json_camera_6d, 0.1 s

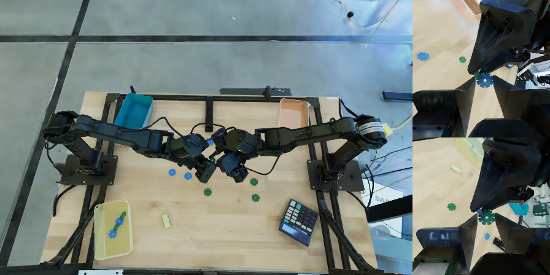R 30 78 893, -71 26 66, -47 -87 -17, 31. L 13 100 882, 71 32 63, 47 45 -76, 31. Camera 1027, 0 -42 -91
{"right": {"position": [0.030, 0.078, 0.893], "rotation": [-0.525, 0.430, -0.734, -0.471, -0.865, -0.170], "gripper": 0.031}, "left": {"position": [0.013, 0.100, 0.882], "rotation": [0.528, -0.833, -0.167, 0.471, 0.451, -0.758], "gripper": 0.031}}

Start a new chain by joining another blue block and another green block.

{"right": {"position": [0.029, 0.081, 0.891], "rotation": [-0.516, 0.424, -0.745, -0.476, -0.865, -0.162], "gripper": 0.026}, "left": {"position": [0.013, 0.096, 0.883], "rotation": [0.525, -0.834, -0.170, 0.476, 0.453, -0.754], "gripper": 0.026}}
